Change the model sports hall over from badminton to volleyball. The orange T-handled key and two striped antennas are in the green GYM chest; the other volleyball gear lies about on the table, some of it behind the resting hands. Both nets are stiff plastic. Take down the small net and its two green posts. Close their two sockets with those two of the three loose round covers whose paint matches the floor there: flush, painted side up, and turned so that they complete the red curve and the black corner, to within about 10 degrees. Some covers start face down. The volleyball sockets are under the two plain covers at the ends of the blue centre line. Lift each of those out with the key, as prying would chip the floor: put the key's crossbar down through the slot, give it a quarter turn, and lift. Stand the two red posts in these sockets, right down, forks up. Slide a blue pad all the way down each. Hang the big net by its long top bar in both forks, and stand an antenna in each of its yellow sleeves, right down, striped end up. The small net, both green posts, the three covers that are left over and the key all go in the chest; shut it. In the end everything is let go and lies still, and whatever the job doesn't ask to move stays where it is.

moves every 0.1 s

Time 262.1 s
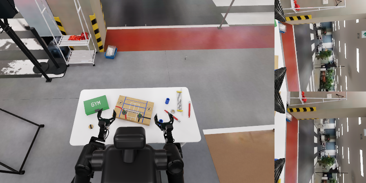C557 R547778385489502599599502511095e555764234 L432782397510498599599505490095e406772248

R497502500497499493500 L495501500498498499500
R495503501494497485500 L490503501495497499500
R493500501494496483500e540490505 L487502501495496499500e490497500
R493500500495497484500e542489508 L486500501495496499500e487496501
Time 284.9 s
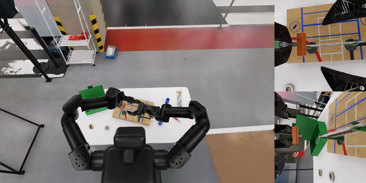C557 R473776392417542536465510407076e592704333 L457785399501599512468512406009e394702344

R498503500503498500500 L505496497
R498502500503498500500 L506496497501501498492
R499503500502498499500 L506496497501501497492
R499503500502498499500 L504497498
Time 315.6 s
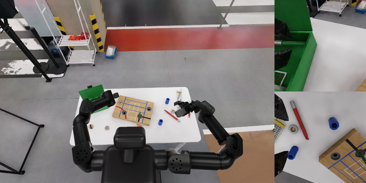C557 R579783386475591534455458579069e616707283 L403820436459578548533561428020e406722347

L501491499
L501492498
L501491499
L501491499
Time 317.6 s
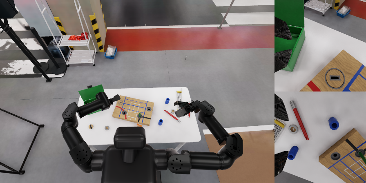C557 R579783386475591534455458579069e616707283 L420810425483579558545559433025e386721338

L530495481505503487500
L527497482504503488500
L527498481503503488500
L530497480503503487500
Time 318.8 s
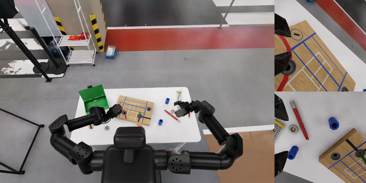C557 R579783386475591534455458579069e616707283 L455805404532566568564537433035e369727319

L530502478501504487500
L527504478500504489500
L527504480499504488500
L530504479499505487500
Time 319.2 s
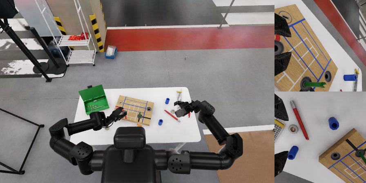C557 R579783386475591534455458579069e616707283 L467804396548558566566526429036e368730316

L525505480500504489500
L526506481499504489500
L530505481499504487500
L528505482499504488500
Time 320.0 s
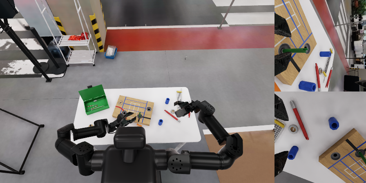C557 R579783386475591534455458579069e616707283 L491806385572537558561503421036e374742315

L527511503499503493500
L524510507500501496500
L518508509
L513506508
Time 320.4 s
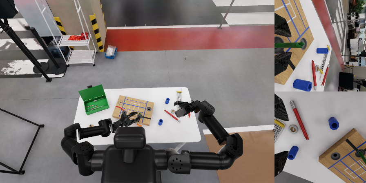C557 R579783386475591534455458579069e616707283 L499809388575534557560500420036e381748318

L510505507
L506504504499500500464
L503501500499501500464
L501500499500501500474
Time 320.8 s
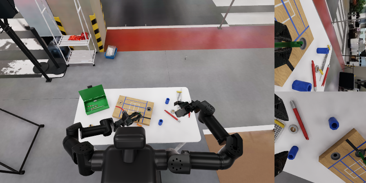C557 R579783386475591534455458579069e616707283 L501810389575534556560500420013e383749319

L500500500500500500488
L500500500500500500488
L500500500500500500488
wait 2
L500496500
L500492500
L500484500
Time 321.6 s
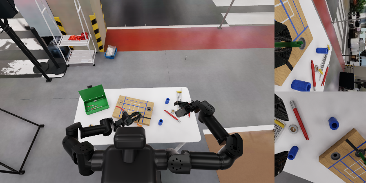C557 R579783386475591534455458579069e616707283 L501808389575535556560500420013e382748319

L501480501
L501477501
L500477501
L500478500
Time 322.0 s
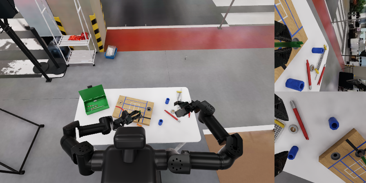C557 R579783386475591534455458579069e616707283 L501800389575535556560500420013e380744320

L500480500
L501488500
L500495501
hold
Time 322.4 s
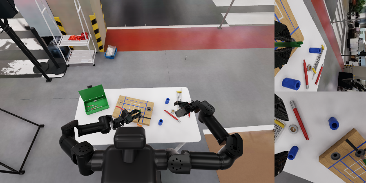C557 R579783386475591534455458579069e616707283 L501796389575534556560500420013e378742320

hold
L486500506500498506490
L472501513499496511490
L469498516500496511490
L471497516501497511490
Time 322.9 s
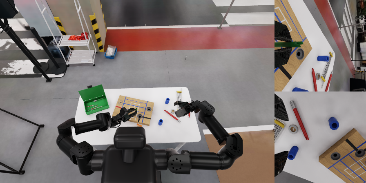C557 R579783386475591534455458579069e616707283 L491798394567545559563508423013e375737321

L469499515500497512490
L470497516500496511490
L470497516499496511490
L469498516499497512490
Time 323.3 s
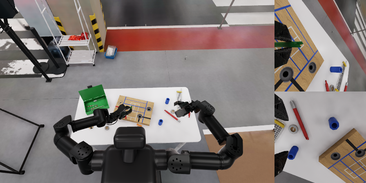C557 R579783386475591534455458579069e616707283 L478799400555557561565518426013e373731322

L469497517500497512490
L469498516499497512490
L467499517499497512490
L469498518499497511490
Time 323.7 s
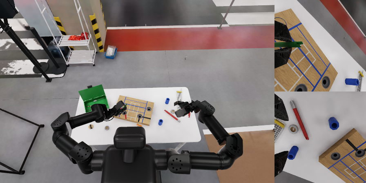C557 R579783386475591534455458579069e616707283 L465799406541567562564528428013e372725324

L469499517498497512490
L469499517498498512490
L472499516498498511490
L470501516498497512490
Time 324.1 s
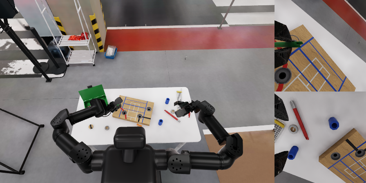C557 R579783386475591534455458579069e616707283 L452800412526575561561536429013e374721328

L470502515497498512490
L471501515497498511490
L470502516497498512490
L469503515496498512490
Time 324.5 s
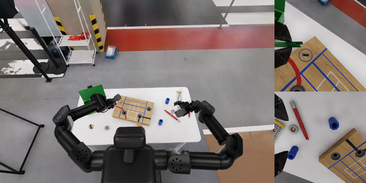C557 R579783386475591534455458579069e616707283 L439801418510581558556543429013e378717332

L470503515497498511490
L469503515497498512490
L468505514495498513490
L471504514496498511490
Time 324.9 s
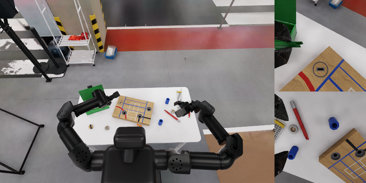C557 R579783386475591534455458579069e616707283 L426802424495585553550548428013e384714337

L470505515496498511490
L467508514495498512490
L469507514495498512490
L470510513494498512490
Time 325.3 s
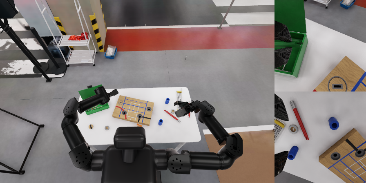C557 R579783386475591534455458579069e616707283 L414805430479586547544551426013e392712343

L470513513494498513490
L472513511495498512490
L477517509496498510490
L480522508495498509490
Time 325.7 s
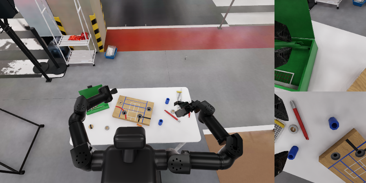C557 R579783386475591534455458579069e616707283 L403811435465585540538552423013e403714347

L489523502496499506490
L495517500
L498521499
L499526500
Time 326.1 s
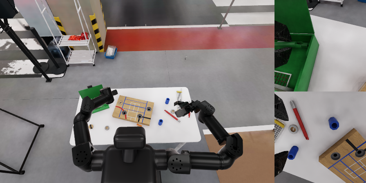C557 R579783386475591534455458579069e616707283 L401819436462584538537552423013e409719349

L500526498
L499521498
L500512499500500500514
L500505499500500500508
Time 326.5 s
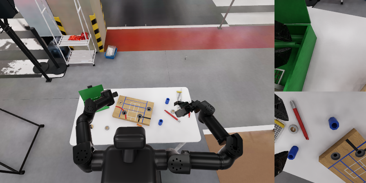C557 R579783386475591534455458579069e616707283 L401826435462584538537552423017e412724348

L501501500500500500506
hold
hold
hold
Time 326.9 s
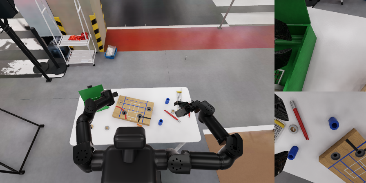C557 R579783386475591534455458579069e616707283 L401826436462584538537552423020e412724348

hold
hold
hold
L503489498
L506477495
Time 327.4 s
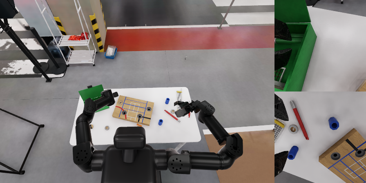C557 R579783386475591534455458579069e616707283 L402824434462584537537551422020e411723348

L506469496
L506469496
L504482498
L501493501
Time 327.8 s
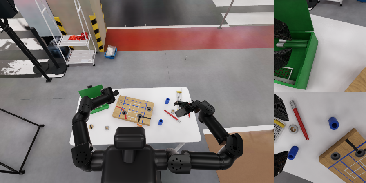C557 R579783386475591534455458579069e616707283 L405815433462584538537551422020e407717349

L498499499
L497499499
L497499500
L498499500
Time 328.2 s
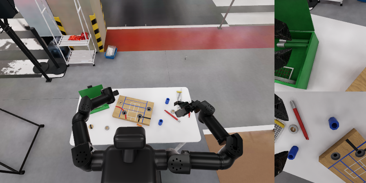C557 R579783386475591534455458579069e616707283 L405815433462584538537551422020e407716348

hold
hold
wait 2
L512498491498506501505
L524496482495511502505
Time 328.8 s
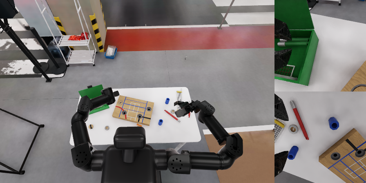C557 R579783386475591534455458579069e616707283 L407814430463585538532550420022e405715348

L528496481494512502500
L527495481494512503507
L527495479494513503506
L527496481495512502505
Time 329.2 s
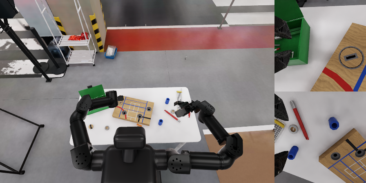C557 R579783386475591534455458579069e616707283 L418813422466587537516544412028e405710349

L527495481495513502507
L529495479494514502506
L526496482495512502500
L525495482496513502507
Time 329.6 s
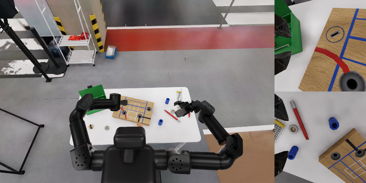C557 R579783386475591534455458579069e616707283 L428811414470588536499538407034e406704349

L528495479495515503506
L525496482495512502500e512482503
L525496483495513502506e512482502
L525494483496515503505
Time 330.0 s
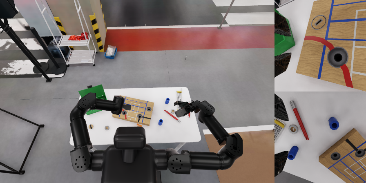C557 R579783386475591534455458579069e616707283 L438809406474590535480531407040e410697350

L522496483496512502500
L522496483496512502507
L525495481495515502506
L521497484496512502505
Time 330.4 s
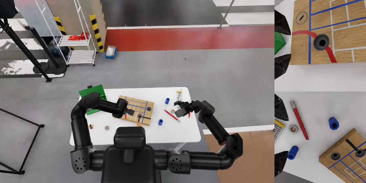C557 R579783386475591534455458579069e616707283 L448807398478591534462524411046e414692350

L519496485497512502507
L525496480495516503506e507492500
L519497485496512502500e503497500
L520498483497512501507
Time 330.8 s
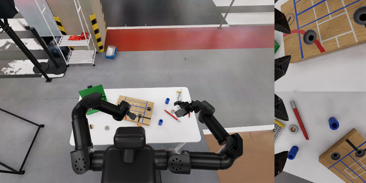C557 R579783386475591534455458579069e616707283 L456806392481592533446519418052e416689350

L526496480496517502506
L518498485497512502500
L516497487497511502507e503497500
L522497482496516502506e503497500
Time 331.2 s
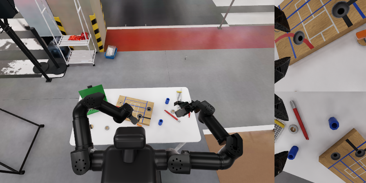C557 R579783386475591534455458579069e616707283 L464805386486594532430513430059e419685349

L528498477495519502509
L526497479496520503507
L524497481497520503509
L522497481497519502507e501499500
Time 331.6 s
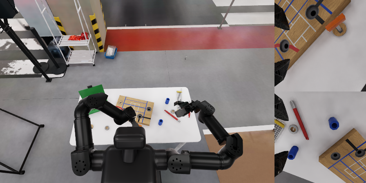C557 R579783386475591534455458579069e616707283 L475803377492595531412508453068e424681349

L522498482497519502508e497504501
L522500480496519502506
L522499482497519502500
L520499484498519502500e500504501
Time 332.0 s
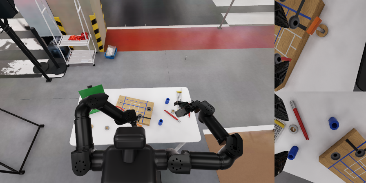C557 R579783386475591534455458579069e616707283 L484802370498596529402504479074e425681348

L518500486498519502500e495509503
L518502484497519501500
L518501488499519501500
L515501491500517502500e498510503
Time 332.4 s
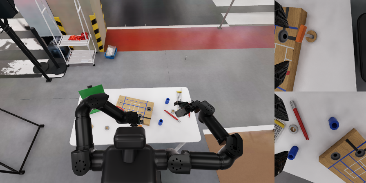C557 R579783386475591534455458579069e616707283 L492802364503596527400501508074e425682349

L509501494500511502500e491517504
L509503493498509500500
L509503494499511500500
L508503496500510500500e495512502
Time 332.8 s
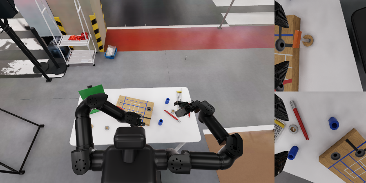C557 R579783386475591534455458579069e616707283 L495803362507596526403500524074e423686350

L505502497500508501500e491516503
L505504496499508500500
L506504497499510500500
L505505498500510501500e497512502
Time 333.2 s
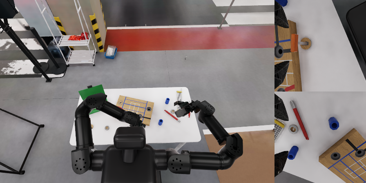C557 R579783386475591534455458579069e616707283 L497804361509597524407500537074e421690351

L504504500501508501500e495515502
L503503498499503500500
hold
hold
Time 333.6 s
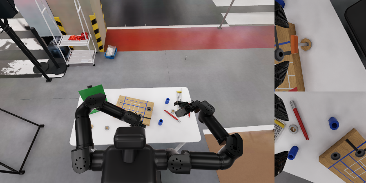C557 R579783386475591534455458579069e616707283 L498805361510597524409499541074e421693351

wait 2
L501509502500500500493
L502518505500500500493
L502521504499500500491e499524503
L501518504499500500494e495526502
